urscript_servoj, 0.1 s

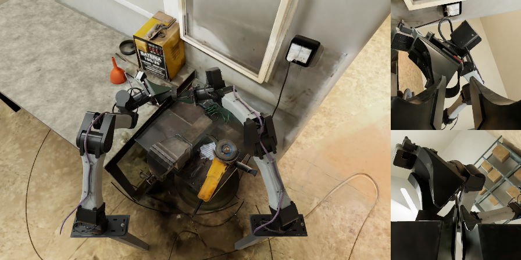R joints 24 147 127 -17 -56 103, 493 55 261, 8 94 -34, -72 -18 -67, 4. L joints -11 137 82 76 50 -101, 510 89 294, 45 -87 22, -18 16 97, 33. Camera -148 -18 1065, 51 -1 -86, 0 -100 0
servoj([0.4193, 2.5670, 2.2222, -0.2944, -0.9713, 1.7946]) # right
rq_move(244) # right
servoj([-0.1869, 2.3989, 1.4384, 1.3186, 0.8788, -1.7660]) # left
rq_move(158) # left

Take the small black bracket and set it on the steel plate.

rq_move(255) # right
servoj([-0.1999, 2.3930, 1.4478, 1.2981, 0.8713, -1.7449]) # left
rq_move(162) # left
